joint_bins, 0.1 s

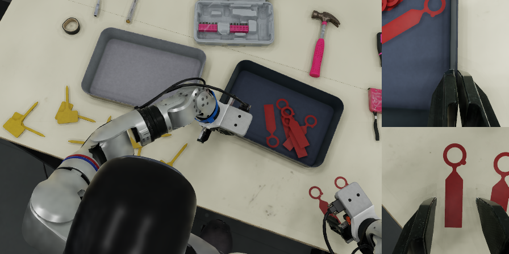R joints -23 -90 67 23 55 -11 43, 197 -328 39, 31 36 -88, 74 -68 -2, 40. L joints -60 5 -49 41 9 23 -58, 305 -68 38, 3 -54 -84, -98 13 -12, 3. Camera 15 -63 925, 29 9 -95, 30 -95 0

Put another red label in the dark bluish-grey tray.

128 128 128 128 128 128 128 125 128 128 128 128 128 128 128 0
